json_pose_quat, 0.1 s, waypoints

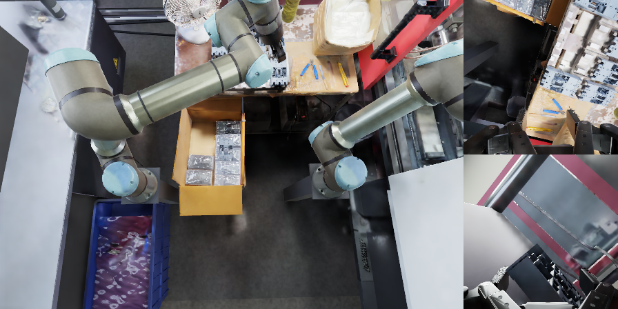R 392 -1193 378, 13 -98 14, -67 -19 -72, 88. L 410 -155 357, 11 -33 -94, 94 34 0, 55. Camera -143 21 1109, 24 -1 -97, -3 -100 0
{"right": {"position": [0.392, -1.193, 0.378], "rotation": [0.231, 0.282, -0.593, 0.718], "gripper": 0.088}, "left": {"position": [0.410, -0.155, 0.357], "rotation": [0.142, 0.566, 0.806, -0.102], "gripper": 0.055}}

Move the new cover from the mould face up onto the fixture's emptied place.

{"right": {"position": [0.385, -1.193, 0.382], "rotation": [0.278, 0.304, -0.582, 0.701], "gripper": 0.087}, "left": {"position": [0.411, -0.155, 0.357], "rotation": [0.143, 0.567, 0.805, -0.102]}}
